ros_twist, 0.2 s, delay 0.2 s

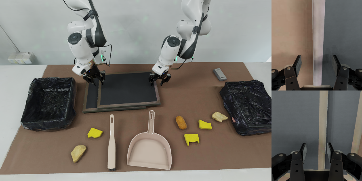R 446 -277 111, 1 15 -99, 7 -99 -15, 45. L 422 101 63, 1 -15 -99, 7 -99 15, 64. Camera 1092 -55 889, -60 1 -80, 2 100 0

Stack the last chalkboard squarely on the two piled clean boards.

right_twist: {linear: {x: 0.001, y: -0.002, z: 0.028}, angular: {x: 0.00, y: 0.00, z: 0.00}}
right_gripper: {position: 0.044}
left_twist: {linear: {x: 0.001, y: -0.003, z: -0.005}, angular: {x: -0.07, y: -0.02, z: 0.00}}
left_gripper: {position: 0.064}
